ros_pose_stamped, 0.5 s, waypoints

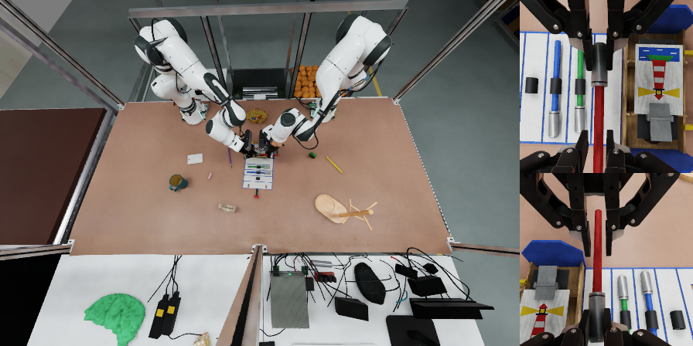R 404 -15 133, 3 61 -79, 100 -5 0, 17. L 410 72 142, -2 -22 -97, -100 5 0, 21. Camera 859 38 1039, -33 -2 -94, 0 100 -2
right_pose: {position: {x: 0.4042, y: -0.0149, z: 0.1329}, orientation: {x: -0.686, y: -0.652, z: -0.236, w: 0.222}}
right_gripper: {position: 0.0170}
left_pose: {position: {x: 0.4095, y: 0.0721, z: 0.1421}, orientation: {x: 0.686, y: -0.719, z: 0.076, w: 0.083}}
left_gripper: {position: 0.0210}

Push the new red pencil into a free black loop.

right_pose: {position: {x: 0.4031, y: -0.0173, z: 0.1319}, orientation: {x: -0.687, y: -0.650, z: -0.235, w: 0.224}}
right_gripper: {position: 0.0000}
left_pose: {position: {x: 0.4076, y: 0.0754, z: 0.1439}, orientation: {x: 0.684, y: -0.719, z: 0.081, w: 0.088}}
left_gripper: {position: 0.0344}
